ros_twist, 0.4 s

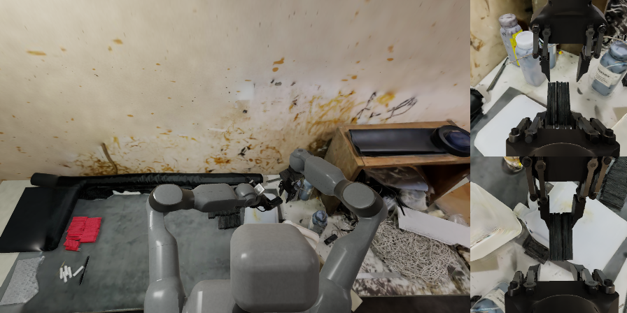R 565 -248 256, -4 8 -100, 86 50 0, 50. L 539 -184 250, 33 -56 -76, -86 -51 1, 36. Camera -113 36 1359, 67 -2 -75, -3 -100 1

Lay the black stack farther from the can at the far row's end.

right_twist: {linear: {x: -0.046, y: -0.137, z: 0.004}, angular: {x: 0.00, y: 0.01, z: 0.00}}
right_gripper: {position: 0.050}
left_twist: {linear: {x: 0.012, y: 0.135, z: -0.045}, angular: {x: 0.03, y: 0.00, z: 0.39}}
left_gripper: {position: 0.000}
